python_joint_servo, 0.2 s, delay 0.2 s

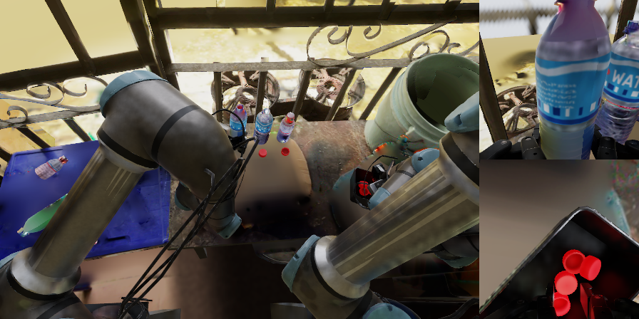R joints 40 -65 142 -180 -88 20, 385 -510 45, 18 -15 -97, 93 35 12, 34. L joints 47 -29 117 -239 -80 174, 608 -48 55, 74 -47 -47, -52 -85 3, 55. Camera 78 8 867, 46 -6 -89, -4 -100 5
right.servo_j([0.696, -1.140, 2.474, -3.139, -1.529, 0.350])
right.gripper.move(0.034)
left.servo_j([0.824, -0.513, 2.043, -4.172, -1.403, 3.030])
left.gripper.move(0.055)

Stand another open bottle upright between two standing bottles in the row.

right.servo_j([0.698, -1.082, 2.463, -3.185, -1.529, 0.351])
right.gripper.move(0.033)
left.servo_j([0.829, -0.511, 2.042, -4.177, -1.417, 3.031])
left.gripper.move(0.073)
